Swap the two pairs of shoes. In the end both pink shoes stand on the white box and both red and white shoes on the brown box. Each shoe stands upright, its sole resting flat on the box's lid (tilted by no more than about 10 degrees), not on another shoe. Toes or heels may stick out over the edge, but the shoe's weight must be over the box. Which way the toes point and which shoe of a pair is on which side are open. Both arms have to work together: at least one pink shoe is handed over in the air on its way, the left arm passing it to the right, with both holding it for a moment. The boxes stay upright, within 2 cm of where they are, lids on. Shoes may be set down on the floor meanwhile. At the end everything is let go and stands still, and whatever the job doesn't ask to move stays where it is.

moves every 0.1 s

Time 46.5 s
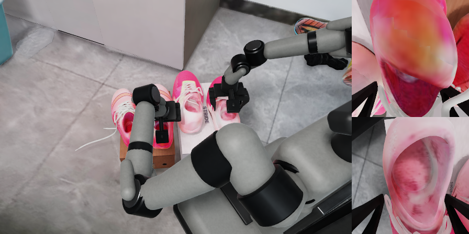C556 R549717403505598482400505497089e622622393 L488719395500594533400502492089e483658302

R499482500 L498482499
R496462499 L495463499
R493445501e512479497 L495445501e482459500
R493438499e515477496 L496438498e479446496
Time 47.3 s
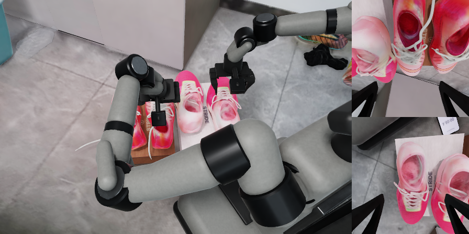C556 R546688399505598481400505497089e628609391 L487688392500594533400502492089e474635299

R500492500 L501497498
R500496501
R500496501 L502501499
R500496501 L502501499
R500496501
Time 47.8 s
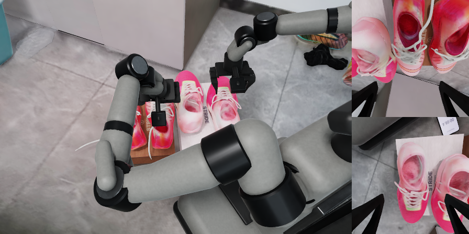C556 R546687399505598481400505497089e628609391 L487687391499594533400502492089e474634299

R500497500
R500498500
hold
hold
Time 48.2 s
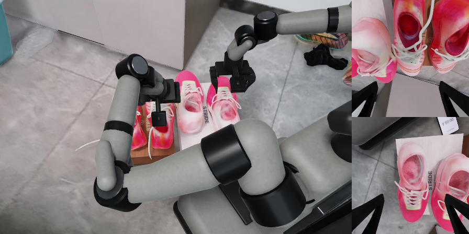C556 R546686399505598481400505497089e628609390 L487687391499594533400502492089e474634298

hold
hold
hold
hold
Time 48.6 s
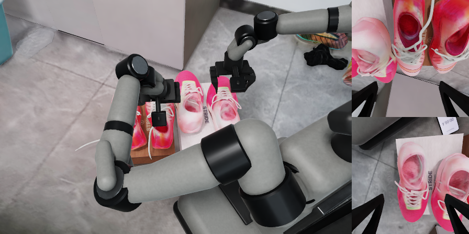C556 R546686399505598481400505497089e628609390 L487687391499594533400502492089e474634298

hold
hold
hold
hold
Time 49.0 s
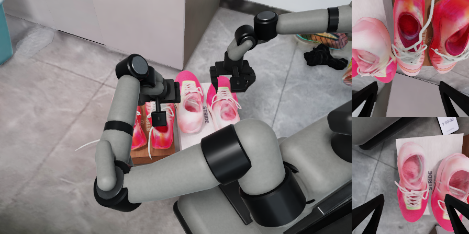C556 R546686399505598481400505497089e628609390 L487687391499594533400502492089e474634298

hold
hold
hold
hold
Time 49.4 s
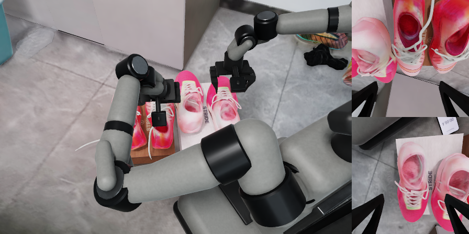C556 R546686399505598481400505497089e628609390 L487687391499594533400502492089e474634298

done
